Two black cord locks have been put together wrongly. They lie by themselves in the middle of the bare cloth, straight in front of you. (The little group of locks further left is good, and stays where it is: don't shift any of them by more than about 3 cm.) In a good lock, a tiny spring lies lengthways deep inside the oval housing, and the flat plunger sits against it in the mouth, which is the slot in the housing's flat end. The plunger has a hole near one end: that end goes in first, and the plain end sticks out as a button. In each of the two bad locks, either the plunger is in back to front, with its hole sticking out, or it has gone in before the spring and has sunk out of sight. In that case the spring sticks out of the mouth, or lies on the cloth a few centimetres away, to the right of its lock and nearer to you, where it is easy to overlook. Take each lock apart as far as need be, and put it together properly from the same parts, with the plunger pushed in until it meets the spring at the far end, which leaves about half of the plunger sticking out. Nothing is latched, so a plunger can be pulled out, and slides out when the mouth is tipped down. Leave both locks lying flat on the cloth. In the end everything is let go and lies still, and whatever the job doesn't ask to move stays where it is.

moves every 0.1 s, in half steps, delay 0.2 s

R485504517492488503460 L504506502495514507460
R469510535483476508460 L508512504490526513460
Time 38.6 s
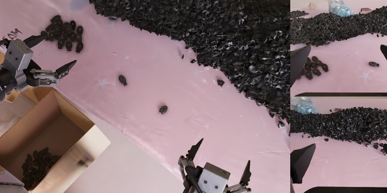C563 R538706324545527585588501452098e465685180 L453709386568525569571501429099e337687274

R462506548482474506460 L507510512491528515460
R457510552484474505460 L510516510491530515460
R469508538492482503469e565510515 L505512509496520511464
R470512536491484502481e565510517 L503514510497516510477
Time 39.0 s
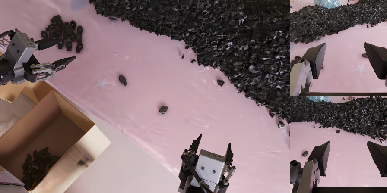C563 R531709331531539587594501466052e473687182 L455712386577536553557501418052e332687284

R459526545487480503493 L508522504493522511491
R459520548490480503500 L506520511496520511500
R460524547488482502500 L507522512497518510500
R457526549488480502500e570512544 L511526507495522509500e485480578
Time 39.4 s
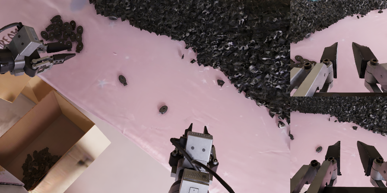C563 R524713339518547587598501479027e486691187 L456715387581543540543502410024e328685297

R454526552490480500500e576508547 L509526511496522511500e485474584
R457532549489480499500 L507528512497522510500
R453532550487478500500 L509528508497522510500
R457532552489480499500e630470558 L507528509497520510500
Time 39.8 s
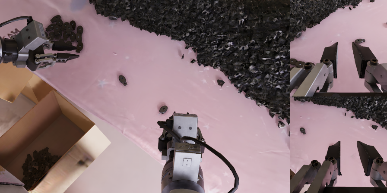C563 R515718349506553584600501492026e500693196 L458720388583550525528502404023e326681312

R478524530492486496500 L505516509498512507500
R468524530493486498500 L505518509498514507500e505484547
R461530541490482497500 L509524505499520508500e509480559
R457534549490478497500e577476577 L509526511499522508500
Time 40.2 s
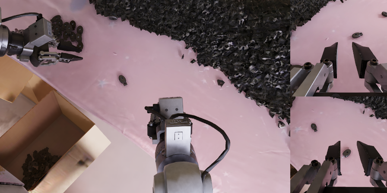C563 R507723357496559581600501504026e517689206 L460724389583555513515501401023e327679323

R480522529493488498500 L505518506499514506500
R480524529493486498500 L503518510499514506500
R463532540492480496500e539484569 L507524505499522508500
R463532547492480496500e539480579 L507524515501522507500
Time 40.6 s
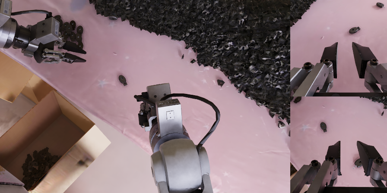C563 R500728365487563576599501516026e528686218 L462728389581559501502500400023e330676333

R464532541492478496500 L507522512501522507500
R469528538493478498500 L506524511501520507500
R478524533495482497500 L507518509499518506500
R486520524498488497500e526474549 L505516506498514504500
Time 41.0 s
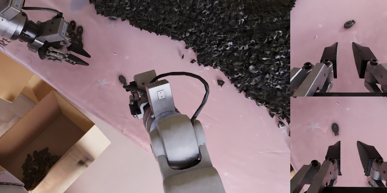C563 R492734373477567570595500531026e534683232 L463733390577563488485500401023e336676342

R486516518498488497500e529468543 L503512508500512503500
R493518513496488495500 L501512504501512502500
R493514513496490498500 L502508503501510502500
R492512512497492500500 L502508503500508503500
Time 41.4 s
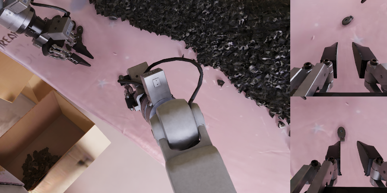C563 R488737378471569566591500541026e539679242 L464735391573565480474499403023e341677347

R493508511499492498500e520474528 L502506503500508503500
R493510511499492498500e524470530 L502506503501508502500
R497510510499492496500 L502508503501508502500
R498510507499494498500 L501506502498508501500
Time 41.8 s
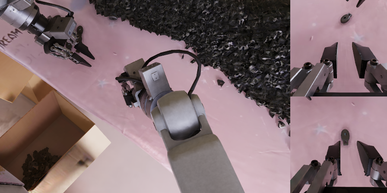C563 R486739380467570563589500547026e541676247 L464737391571566475468499405023e344677350

R494504505
Re506490508
Re508490507
hold
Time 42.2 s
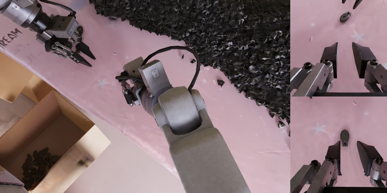C563 R485741381465571561587500550026e542674250 L464737392569567472464498407023e346677352

R504500499
hold
hold
hold
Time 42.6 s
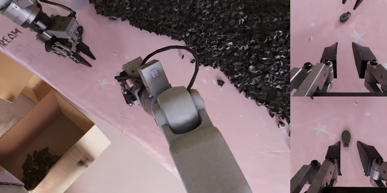C563 R485741381465571561587500550026e543673251 L464737392569567472464499407023e346677352

hold
R497508500
R493516498
R492518496
R492516499e507488512
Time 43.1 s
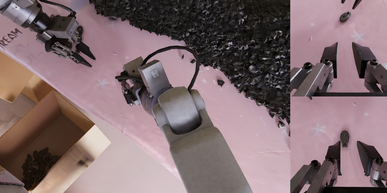C563 R485742381466571562587499549026e543673251 L464738392569567472464499407023e346677352

R494514502e508484517
R500516503
R500516500
R499514498
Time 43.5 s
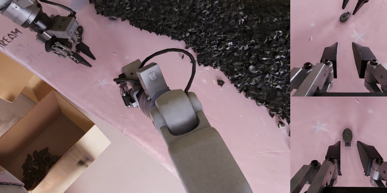C563 R484744381466571561587499549026e543671252 L464737392569567472464499407023e346677352

R500512497e506488508
R498510497e507488509
R501510494
R502510493
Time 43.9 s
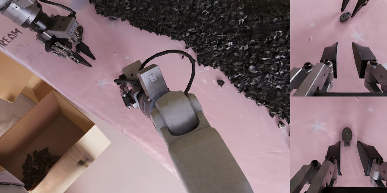C563 R484745382465570562587499549026e544671253 L464737392569567472464499407023e346677352

R502510493
R502510493
R501508494
R501508494
R501508494
R501508494
R501508494
R501508494
R501508494
R501508494
R501506494
R499504496497502500500
R499504496497502500481
R499504496499500498481
R498504497499500498487
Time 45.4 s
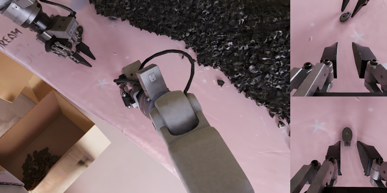C563 R484745382466571562587499549023e544670254 L464737392569567472464499407023e346677352

R498504497
R498502497
R498502497
R498502497
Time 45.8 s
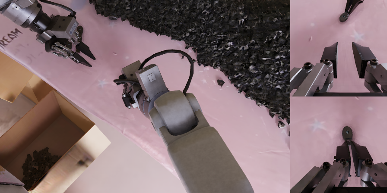C563 R485745382467571562587499549008e544670254 L464737392569567472464499407023e346677352

R494500502498506501500
R492498506498512501500
R489498509500524500500e490512500
R488500507501534502500e483522498
R482500504500534500500
R482498504500534500500
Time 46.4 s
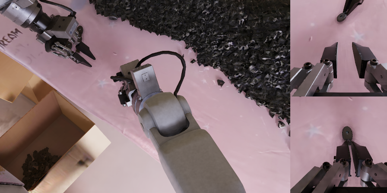C563 R484745383476571566593499536008e542673254 L464737392569567472464499407023e346677352

R481498505501534502500
R484500505501536504500e464530516
R485500507500536503500e467522526
R486498508500534500500
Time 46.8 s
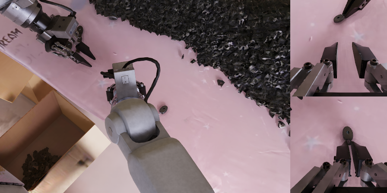C563 R483745385497571570600499506008e532683254 L464737392569567472464499407023e346677352

R486498508501536502500
R490500510501538504500
R493500513501538504500e450520540
R496500514501538502500e453512547
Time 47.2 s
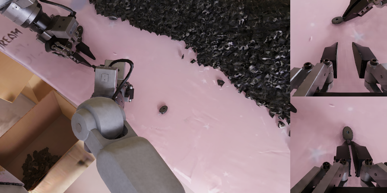C563 R482746386513571569599498483008e524688258 L464737392569567472464499407023e346677352

R498498514500536500500
R499500511500538500500
R502502509501524502500
R503504508501508502500
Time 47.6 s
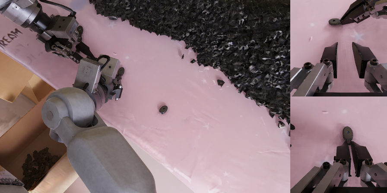C563 R481746388533571562589498454008e512693265 L464737392569567472464499407023e346677352

R508502501497502502500
R503502495492502506500e512490511
R501502489492502506500e514488512
R500500487492500503500
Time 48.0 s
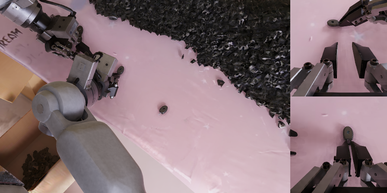C563 R480746389533573560588500452008e508693268 L464737392569567472464499407023e346677352

R500502490
R499496493502502499500
R498492488506502498500
R498492491
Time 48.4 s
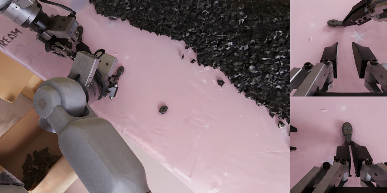C563 R479746387532575558588499452008e510692269 L464737392569567472464499407023e346677352

R502494499e508494504
R504494505e506494508
R504492505
R504492505
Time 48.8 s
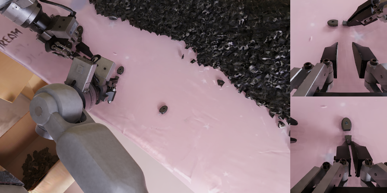C563 R479746385533574559588499452008e510693268 L464738392569567472464499407023e346677352

R504494505
R504494505
R504494505
R502496503
hold
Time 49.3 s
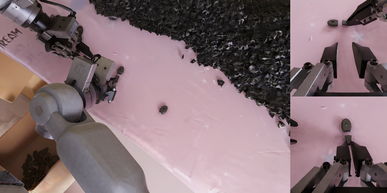C563 R479745385533574559588499452008e511692268 L464737392569567472464499407023e346677352

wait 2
R500490500500490500500 L502500499
R500480500500480500500 L503500498501502502500
R500484500500470500500 L505500496
R496494501502464499500 L506500495
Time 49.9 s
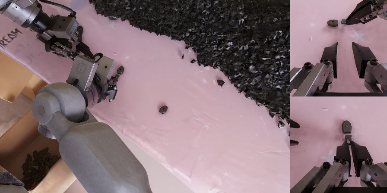C563 R479743385529574561590499457008e515691267 L464738392569567472463499407023e346677352

R500500497502464499500 L506502495501502502500
R500500497500464497500e576444496 L506502495
R502498499500462497500e577434503 L509500495500504500500
R502498499502462499500 L506502495
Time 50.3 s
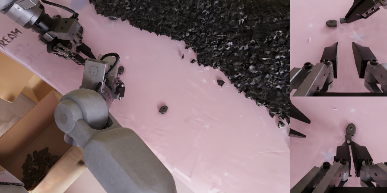C563 R478743385514573566598500479007e526685263 L465738391568568472462499407023e347677352

R503502495500462497500 L508504497500502503500
R502502496499462498500 L505506496
R503502498499464498500e549432510 L508502494500502500500
R509504498500466497500e545430515 L506504495
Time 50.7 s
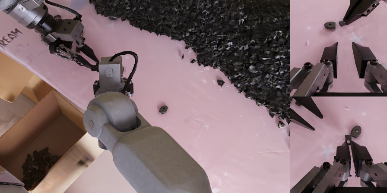C563 R477742385495573569600500507007e538673263 L467739390567568470460499408023e349678353

R509506498500464497500 L508506494501502502500
R510508497500464497500 L506506495501504502500
R512506498500464497500 L508504497
R510506497499464498500 L508506497
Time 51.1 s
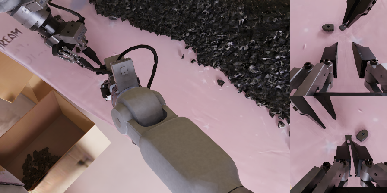C563 R477742385475572565593500537007e547660266 L468740388566569469459499409023e350678353

R512506498499466498500 L506506495500502503500
R513508500499466498500 L506506495
R508508501500464500500 L506504498501502502500
R510506503502464499500 L505506496
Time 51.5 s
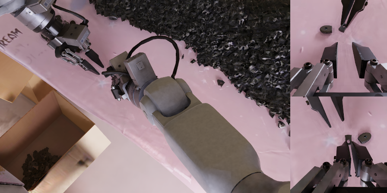C563 R477742384460572557582500557007e549653269 L470741388565569468457498410023e352679354

R511508501500466497500 L506504498500502500500
R508506501499466498500 L505506496501504502500
R508516501499464498500 L503506498
R511526501500464497500 L505504496
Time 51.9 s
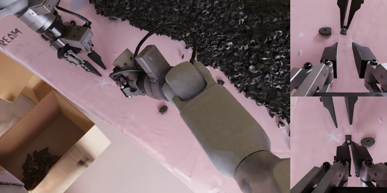C563 R477742384445571545563500577007e548648276 L471742387564570468456498410023e353679354

R512522503500480497500 L502504499
R514514504 Le501492507
R506510498 Le499490508
R499508496497498500515
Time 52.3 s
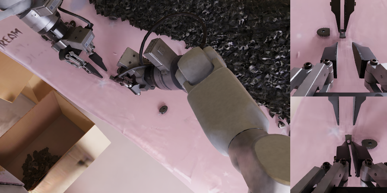C563 R478745384439571534548499588007e543648283 L471743386563570467455498411023e354679355

R498506494497498500515
R499506496500500500511
R499506496
R498506494
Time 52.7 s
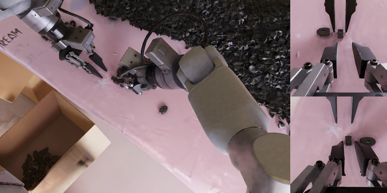C563 R478745384438571534547499588020e543648284 L471743386563571467455498411023e353678355

R499504496
hold
R505498496 L506502498
R506494495 L511504494498502501500
R508490497 L515504493
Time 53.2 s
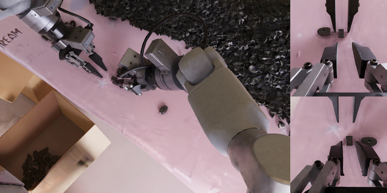C563 R478745384438571534547499588021e543648283 L471743386563571467455499411023e354679355

R509486498 L514504492
R509484498 L512506493
R507486499 L511506494
R501490502e502506493 L508502497
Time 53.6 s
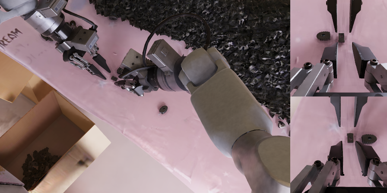C563 R480744383438571534547499588021e544647282 L474744385562570466454498411023e356679356

R500494503e499508496
R498496501
hold
hold
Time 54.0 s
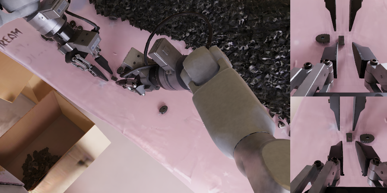C563 R480743383439571534547499588021e545647281 L475744385562570466454498411023e356680356

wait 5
L507500502
L512500506
L508506504
L503512500
L502514499
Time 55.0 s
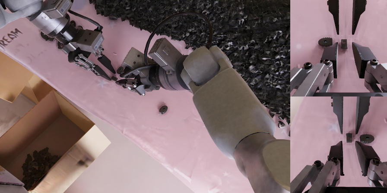C563 R480743383438571534547499588021e545647281 L477744385562570466454498411023e358680356

L502514499
L497514500
L494514499
L494510499
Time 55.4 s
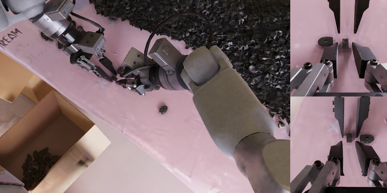C563 R480743383438571534547499588021e545647281 L477746385562570466454498411023e359681356

L494510499
L494510499
L494510499
L494510499
L494510499
L494510499
L494510499
L494510499
L494510499
L494510499
L494510499
L494510499
L494506499
L494504499
L494504499500500500484
L494504499500500500484
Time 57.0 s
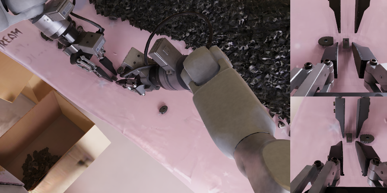C563 R480743383438571534547499588021e545647281 L478746385563570466454498411023e359681356

L494504499501500502489
L497504500
L497504500
L497504500
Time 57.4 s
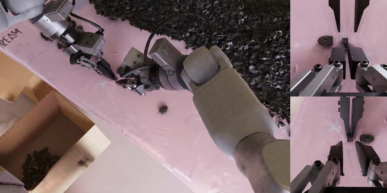C563 R480743383438571534547499588021e545647281 L477746385563570467454499411008e359681356

L499494498
L502484499
L502486499
L504490499
L503494500
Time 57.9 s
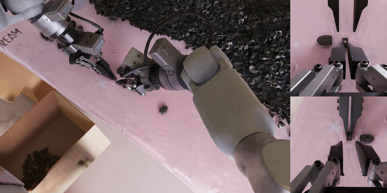C563 R480743383438571534547499588021e545647281 L477745385562571467454499411008e358681356

L503494500
L503494500
L503494500
L503494500
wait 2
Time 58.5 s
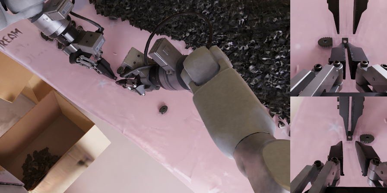C563 R480743383438571534547499588021e545647281 L477745385562571467454499411008e358680356

hold
hold
R501498502500500500527 L500494500499490498500
R504496502500498500527 L500490500499480498500
R507496505500498500519 L498496497499470498500
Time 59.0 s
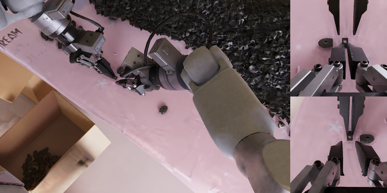C563 R480743383438571534547499588025e545647281 L477744385563571468455499410008e357681355

R509496508500498500505 L502496493500466497500
R506496508 L500500490500466497500
R506496508 L503498490499466496500
R508496507 L502498493499466496500
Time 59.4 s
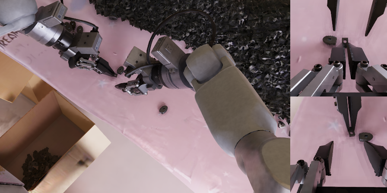C563 R481742383438572532546500589048e545647282 L478743386570569485480499402008e350683347

R508494507 L504498492500466497500
R509494508502498499500 L504498492500464497500
R507496509 L504496489499464496500
R509498508 L503498490499464496500e495526443
